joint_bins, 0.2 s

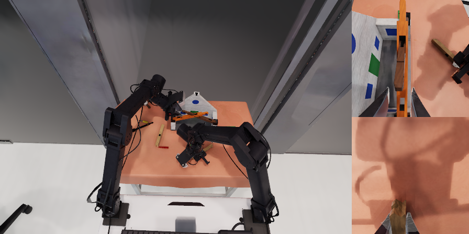R joints 48 118 75 -45 9 -79, 271 -57 15, 8 -11 -99, 81 59 0, 14. L joints -18 127 111 -55 44 66, 430 34 149, -5 -72 -69, -100 5 2, 25. Camera -172 36 991, 57 2 -82, 3 -100 0

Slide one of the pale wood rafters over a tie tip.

128 118 131 117 129 131 0 141 129 124 124 140 143 188
